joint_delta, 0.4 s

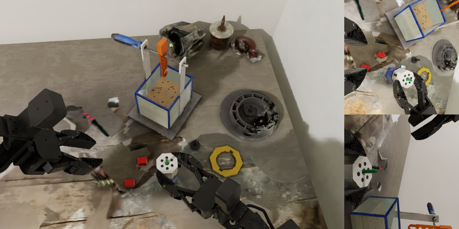R joints 4 -21 35 -117 -9 16 17, 385 108 114, 53 83 -17, 84 -54 0, 52. L joints 57 80 65 -139 65 57 -29, 355 271 201, 33 -48 -82, -82 -57 0, 40. Camera 150 59 777, 50 8 -86, 15 -99 0

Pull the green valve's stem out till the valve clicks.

R501501503519503481500459
